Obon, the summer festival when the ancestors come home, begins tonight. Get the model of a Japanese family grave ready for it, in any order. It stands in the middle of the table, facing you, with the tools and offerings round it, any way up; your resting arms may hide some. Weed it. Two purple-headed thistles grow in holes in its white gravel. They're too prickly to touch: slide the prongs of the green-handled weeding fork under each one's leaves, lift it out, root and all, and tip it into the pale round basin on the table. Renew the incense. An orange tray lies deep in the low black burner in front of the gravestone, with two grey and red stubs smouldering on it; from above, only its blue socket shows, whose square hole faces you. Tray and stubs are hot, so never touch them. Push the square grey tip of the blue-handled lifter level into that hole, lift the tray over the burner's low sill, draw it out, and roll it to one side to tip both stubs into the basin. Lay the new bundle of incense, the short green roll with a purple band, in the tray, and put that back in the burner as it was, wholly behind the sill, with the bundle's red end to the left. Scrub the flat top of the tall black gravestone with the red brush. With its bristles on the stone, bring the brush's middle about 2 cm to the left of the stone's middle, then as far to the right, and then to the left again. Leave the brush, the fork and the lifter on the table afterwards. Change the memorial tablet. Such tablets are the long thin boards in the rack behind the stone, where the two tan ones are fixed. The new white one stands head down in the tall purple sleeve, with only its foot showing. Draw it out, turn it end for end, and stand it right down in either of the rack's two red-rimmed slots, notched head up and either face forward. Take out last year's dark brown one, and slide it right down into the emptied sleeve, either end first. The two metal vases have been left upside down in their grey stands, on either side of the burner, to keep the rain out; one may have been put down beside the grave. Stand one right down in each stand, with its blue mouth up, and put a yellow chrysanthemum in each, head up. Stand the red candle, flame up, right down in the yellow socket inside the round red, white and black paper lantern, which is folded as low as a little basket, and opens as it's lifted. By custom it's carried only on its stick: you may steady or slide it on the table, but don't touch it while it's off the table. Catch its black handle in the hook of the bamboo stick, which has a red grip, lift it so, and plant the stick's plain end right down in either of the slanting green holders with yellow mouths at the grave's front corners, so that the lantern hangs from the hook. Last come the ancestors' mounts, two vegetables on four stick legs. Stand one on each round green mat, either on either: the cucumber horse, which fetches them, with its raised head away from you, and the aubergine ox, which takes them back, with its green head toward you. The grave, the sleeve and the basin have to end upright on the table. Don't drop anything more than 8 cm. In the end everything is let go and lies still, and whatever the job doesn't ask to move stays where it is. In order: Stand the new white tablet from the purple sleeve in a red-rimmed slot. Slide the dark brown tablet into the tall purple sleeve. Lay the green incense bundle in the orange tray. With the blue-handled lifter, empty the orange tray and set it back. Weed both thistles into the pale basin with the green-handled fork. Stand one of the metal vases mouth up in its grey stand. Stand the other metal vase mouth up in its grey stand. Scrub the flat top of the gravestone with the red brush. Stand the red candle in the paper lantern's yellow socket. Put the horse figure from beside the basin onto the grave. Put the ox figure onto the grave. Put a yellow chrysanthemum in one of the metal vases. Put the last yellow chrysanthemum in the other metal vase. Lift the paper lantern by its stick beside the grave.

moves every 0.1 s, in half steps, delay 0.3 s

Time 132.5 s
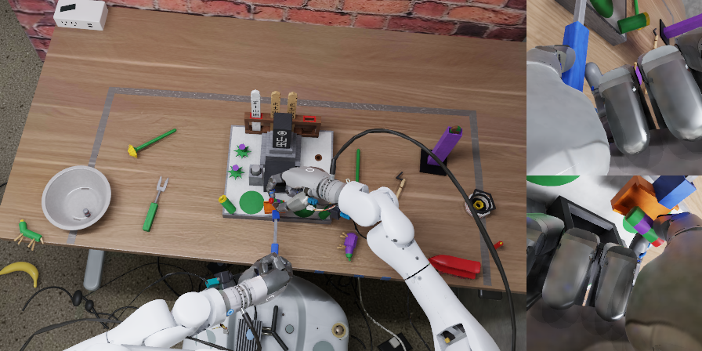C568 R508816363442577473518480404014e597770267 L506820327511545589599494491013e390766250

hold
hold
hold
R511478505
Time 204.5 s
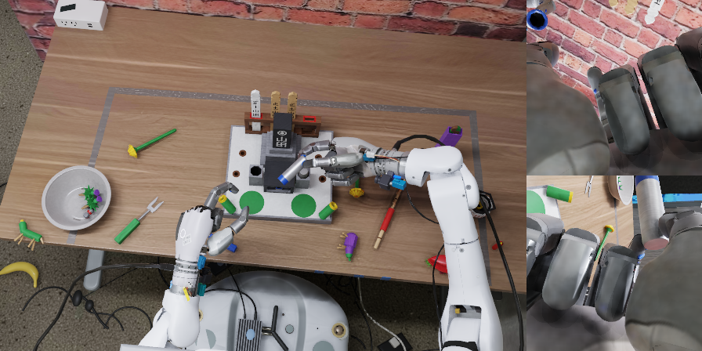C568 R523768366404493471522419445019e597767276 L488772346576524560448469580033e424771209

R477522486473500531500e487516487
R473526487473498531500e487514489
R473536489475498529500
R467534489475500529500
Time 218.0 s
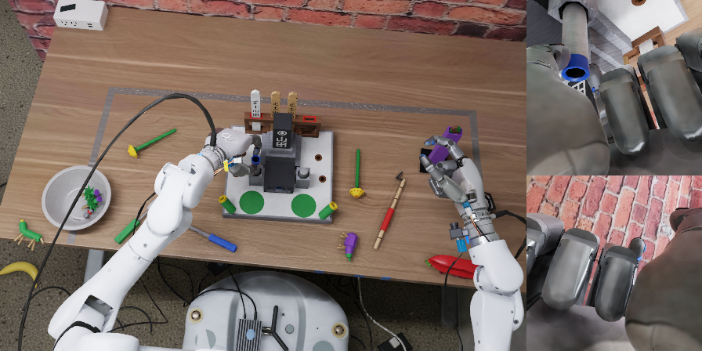C568 R585758369414474545464467413034e594774226 L495802382526597499504500600019e412776283

L498504498
hold
hold
L500510500
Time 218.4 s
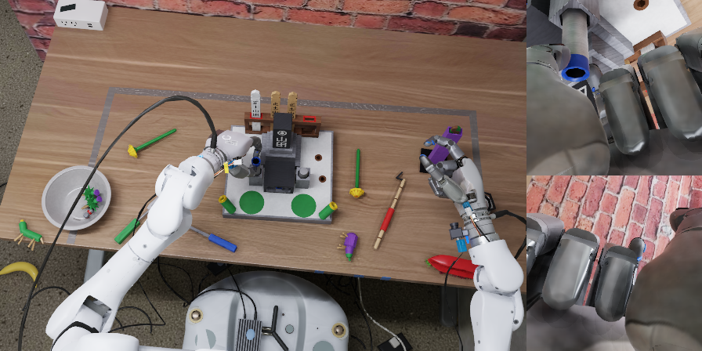C568 R585758369414474545464467413034e594774226 L495803382526597498504501600019e411776283

L500518500
L500530498
L500532498
L498524498
L500520498
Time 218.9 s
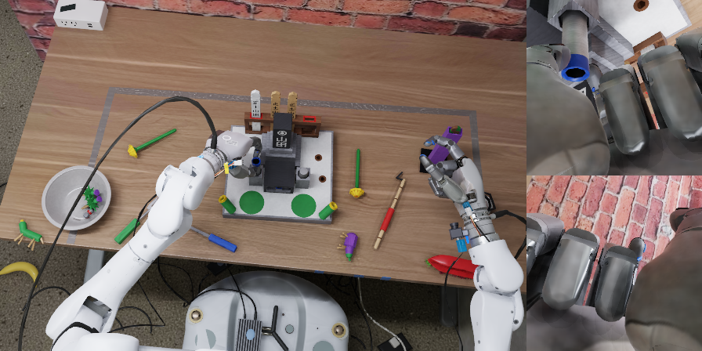C568 R585758369414474545464467413034e594774226 L495805382526597499504500600019e411776282

L500520498
L500522498
L500518498
L500516498
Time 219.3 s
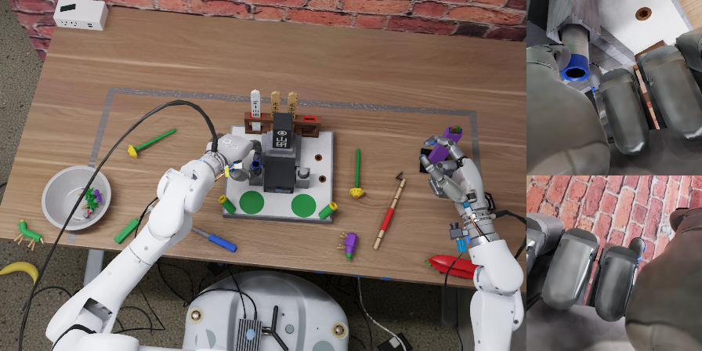C568 R585758369414474545464467413034e594774226 L495809382526597498504500600019e411777281

L500518498
L500516498
L500512498
L500506498
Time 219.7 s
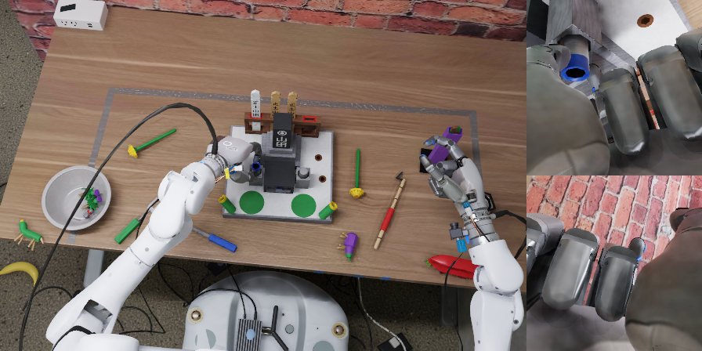C568 R585758369414474545464467413034e594774226 L495812382526597498504500600019e411777281

L500504498
hold
hold
hold
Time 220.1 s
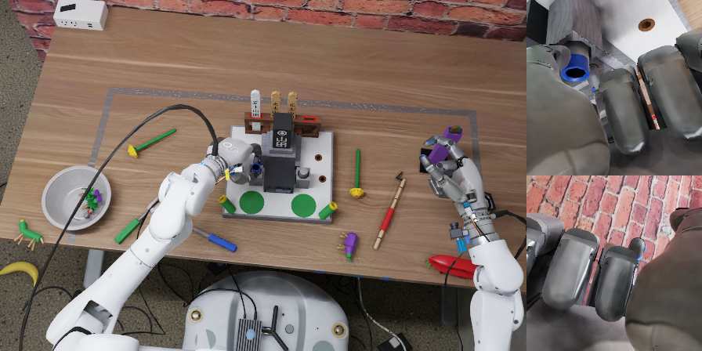C568 R585758369414474545464467413034e594774226 L495813382526597498504501600019e411777280

hold
L500502500500500500521
L500502500500500500521
L500502500500500500512
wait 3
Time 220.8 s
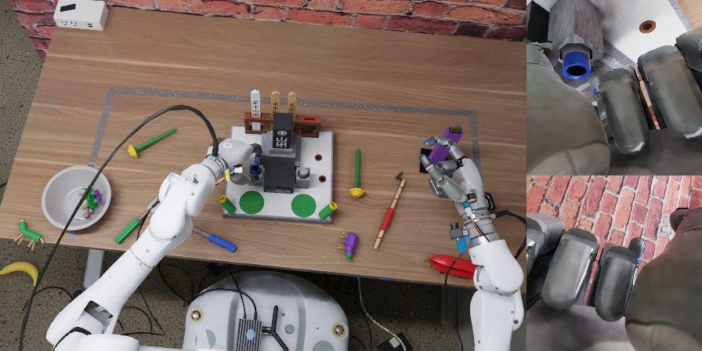C568 R585758369414474545464467413034e594774226 L495813382526597498504501600034e411777280

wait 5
L498490500
L496480500
L492462503
L490452505
L488444505
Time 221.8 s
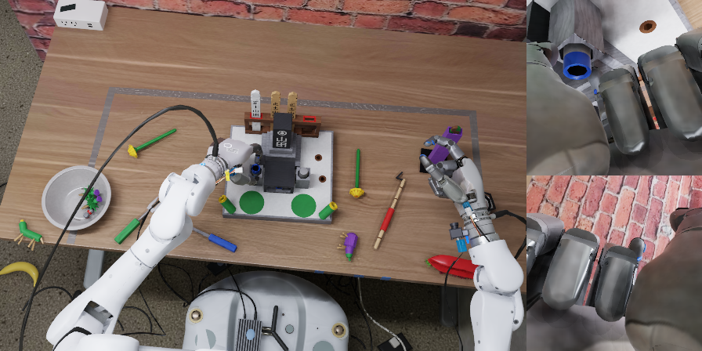C568 R585758369414474545464467413034e594774226 L495811381526597498505501600034e411777281

L488442503
L505438467
L521434430
L543446420
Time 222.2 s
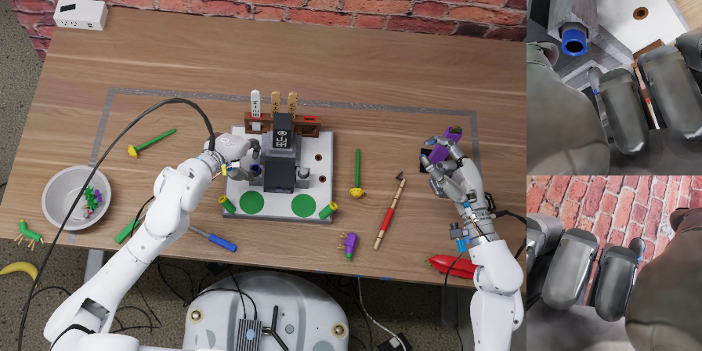C568 R585758369414474545464467413034e594774226 L493803381526597498505501600034e410776281

L550462433e503498508
L551470445e504494520
L561484466
L575496483500504500500
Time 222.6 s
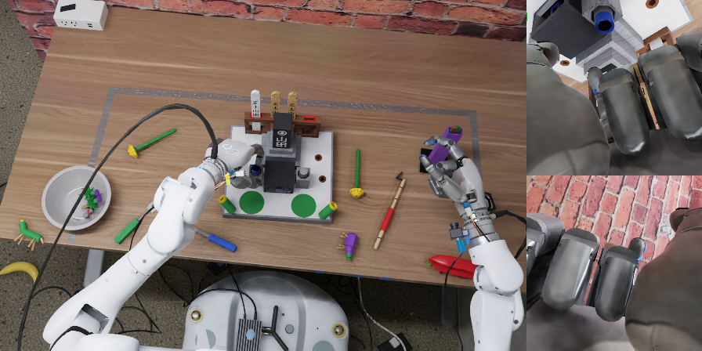C568 R585758369414474545464467413034e594774226 L500792368526597498503501600034e412777282

L565504490
L553516513e527496534
L548530536e523492536
L544534542500502500500
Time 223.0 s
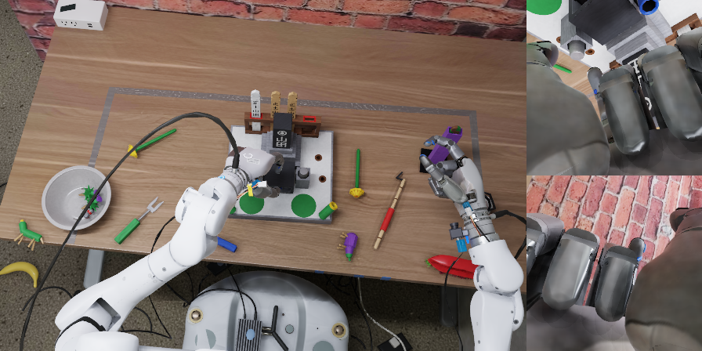C568 R585758369414474545464467413034e594774226 L512792365526597498505500600034e417777287

L529522525
L516518523
L515518527
L513520527
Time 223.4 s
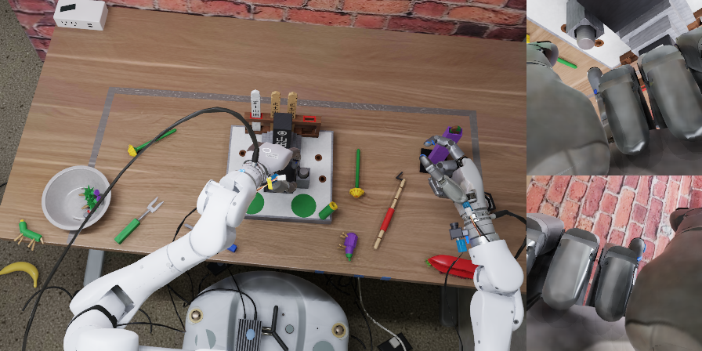C568 R585758369414474545464467413034e594774226 L518797371526597498506500600034e422777292

L510518521e503492516
L508514517e502492516
L505510516
L505508514
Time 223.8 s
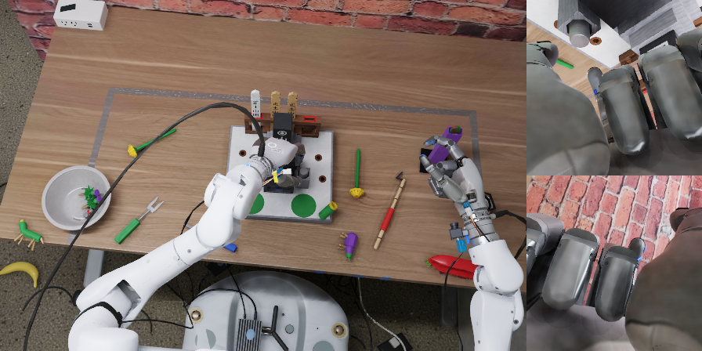C568 R585758369414474545464467413034e594774226 L521800376526596498506500600034e424776294

L507508509
L505508510
L505508512
L505504508
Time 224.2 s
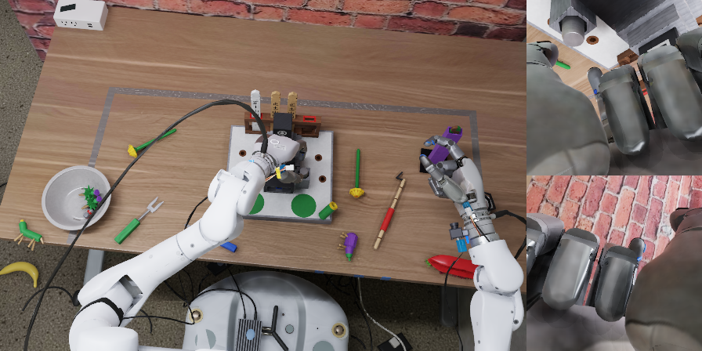C568 R585758369414474545464467413034e594774226 L522802379526597498506500600034e425776295

L502500502
L502500500
hold
hold
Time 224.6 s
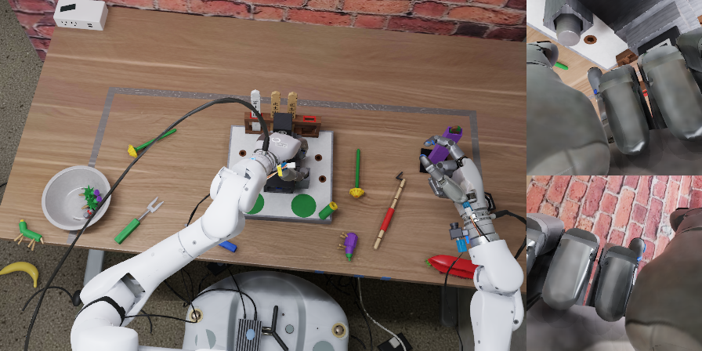C568 R585758369414474545464467413034e594774226 L522803380526597498506501600034e426776296

L504514500
L508530497
L508540495
L507540493
L504532496
L504526496
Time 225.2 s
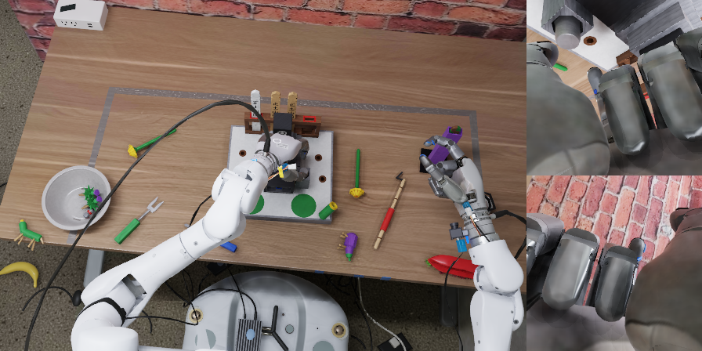C568 R585758369414474545464467413034e594774226 L523807380526597499506500600034e426776295

L504520496
L504516496
L502510498500502500495
L500504498500502500495
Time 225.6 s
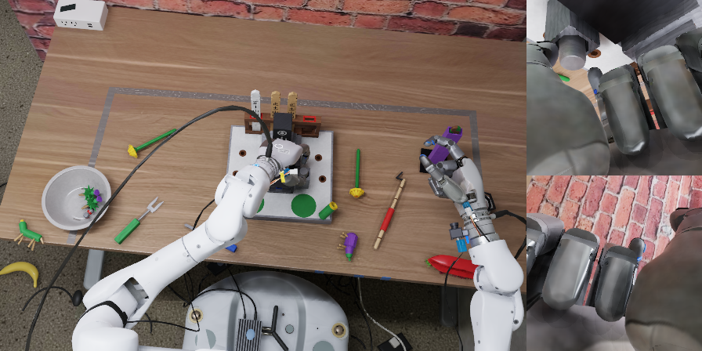C568 R585758369414474545464467413034e594774226 L524812380526597499506500600034e427777293

L498502498500500500489
L498502500500500500489
L498500500500500500489
L498500500500500500490
